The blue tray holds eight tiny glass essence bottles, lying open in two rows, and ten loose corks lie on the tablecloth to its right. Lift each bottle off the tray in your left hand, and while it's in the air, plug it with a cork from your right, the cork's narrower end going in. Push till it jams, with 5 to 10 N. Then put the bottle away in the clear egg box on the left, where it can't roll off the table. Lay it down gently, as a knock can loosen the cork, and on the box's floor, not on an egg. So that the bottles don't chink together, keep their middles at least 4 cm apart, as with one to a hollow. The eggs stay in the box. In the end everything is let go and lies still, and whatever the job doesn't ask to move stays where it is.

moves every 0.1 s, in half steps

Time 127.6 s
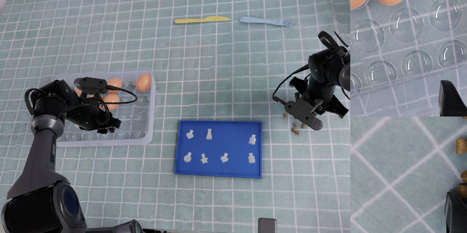C564 R545715338501600498428502569013 L418692329510599508596493471028

L553494490504498504500
L561496490504500504500
L575496485504502504500
L555496490504500504500
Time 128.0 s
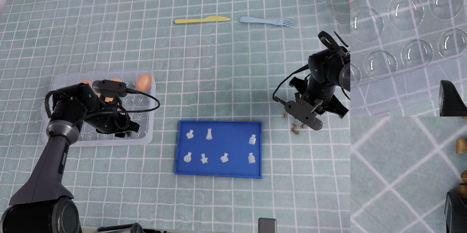C564 R545715338501600498428502569013 L429693325508599507595494470028

L556494492506500504500
L563494490508504503500
L577496487508506503500
L558496492508504501500
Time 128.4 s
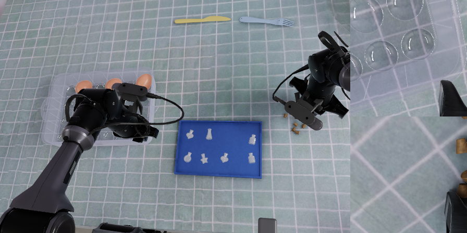C564 R545715338501600498428502569013 L440693322506600506594497466028

L558498492508502501500
L565500489508504499500
L579502486510506499500
L560500494508504499500
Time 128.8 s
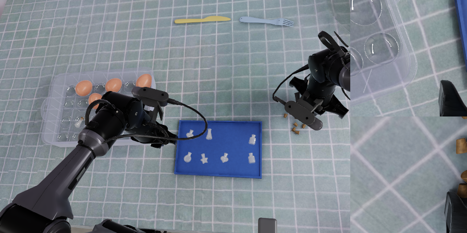C564 R545715338501600498428502569013 L450693318504600508593499462028

L560506494508502499500
L566516491506502500500
L579524486504504500500
L560520492
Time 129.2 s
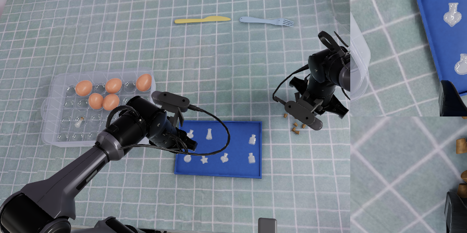C564 R545715338501600498428502569013 L461695315503600509591500460028

L560522492
L567528489
L577534487
L560526492
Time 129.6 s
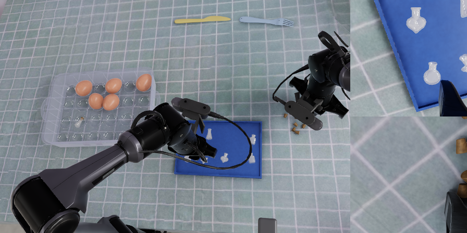C564 R545715338501600498428502569013 L471700312502600509591501459028

L556524494
L556522494506498496500
L556520494506498496500
L552516498506498496500
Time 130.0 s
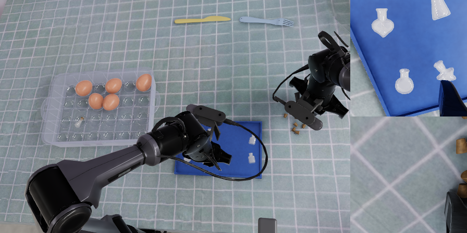C564 R545715338501600498428502569013 L478704309501600509591502460028

L540510503504498496500
L536506505506498494500
L535504508506498494500
L535502508506498494500
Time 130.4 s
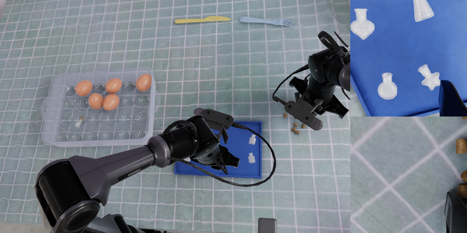C564 R545715338501600498428502569013 L481706308501600509592503460028

L533502508506500494500
L533502508506500494500
L532502506503500492500
L531500508503498492500
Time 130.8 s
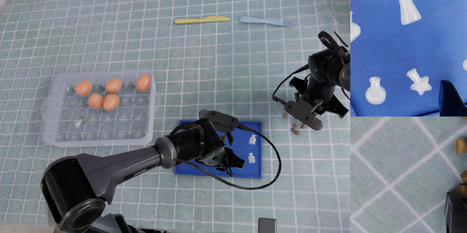C564 R545715338501600498428502569013 L484708307501599510592503460028

L525498508504498494500
L521496509504498494500
L519496509504500494500
L517496511504500494500
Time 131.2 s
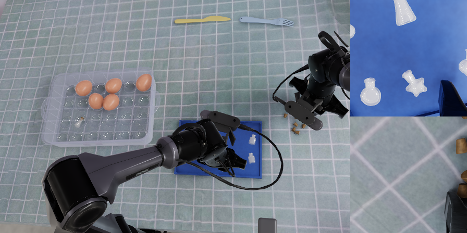C564 R545715338501600498428502569013 L485708307501599510592503461028

L517496511504500494500
L513496509504500496500
L508498505
L504498502
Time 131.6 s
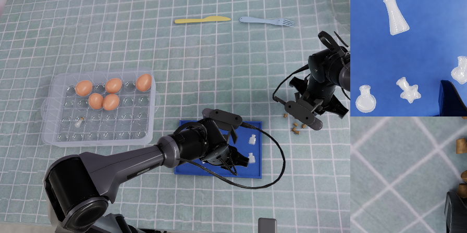C564 R545715338501600498428502569013 L487707309503599512592501461028

hold
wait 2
R500500500500500500495 L504504502500498500500
R502500500500500500495 L506510504500494500500
R502500500500500500495 L506518504
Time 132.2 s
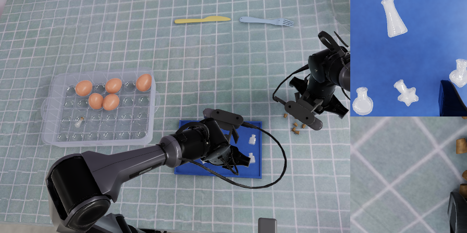C564 R545715338501600498428502569007 L487708309503599512593501463028

R500500500500500500495 L504524502
R500488500500500500495 L500524500
R500476500500500500495 L496524498
R500458500500500500507 L492522495
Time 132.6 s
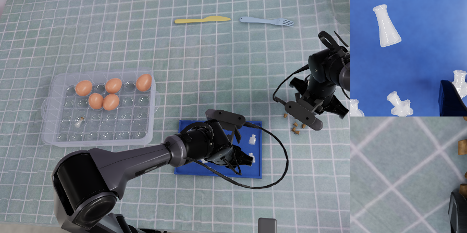C564 R545714337501600496428503569007 L489711310505599513593501463028

R498442502 L490520495
R492444507516496501500 L490514495
R489454509528492500500 L490510495
R486464507540490501500 L490508495
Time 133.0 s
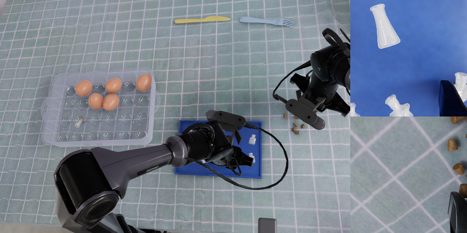C564 R544707336500600503427498568007 L489712310505599513593500463028

R483468509546486503500 L490508495
R481466511551486507500 L490508495498500502495
R479462513551484510500 L492508497498500502495
R477462514551484514500 L494504498498500500494
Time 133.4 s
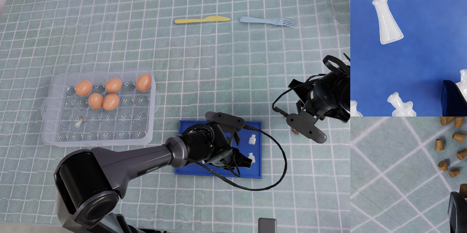C564 R542703336496596528423479560007 L488713309504599512593501463023

R475460514549484517500 L496502500498500500494
R473458512549484519500 L498490500500500500494
R473456512548482521500 L500478498500500500494
R471454510546482525500 L500464498500500500495
